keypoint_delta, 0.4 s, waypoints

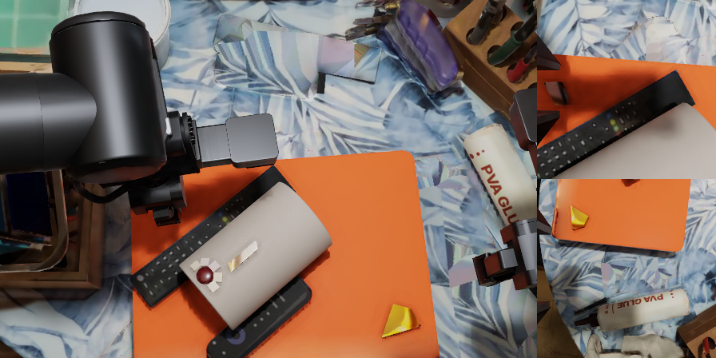R 245 770 113, 0 100 0, 98 0 18, 62. L -117 893 215, 0 100 1, 16 1 -99, 39. Camera 998, 0 97 25, 100 0 0

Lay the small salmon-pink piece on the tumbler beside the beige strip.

R500500500495500499504500501 L500530497503500496498501504
